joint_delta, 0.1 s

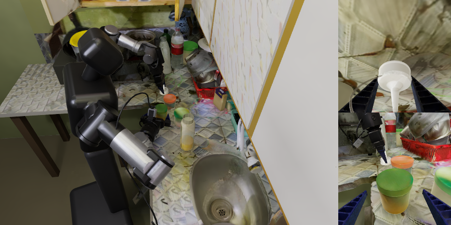R joints -48 -60 92 -129 66 40 22, 317 26 73, 59 80 -12, 80 -59 0, 103. L joints -80 79 -84 -96 93 53 -97, 446 281 21, 18 -10 -98, 50 87 1, 60. Camera 14 -867 986, 27 67 -69, 92 -38 -1

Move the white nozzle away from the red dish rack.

R500500500500500500500501 L501500500500500500500466
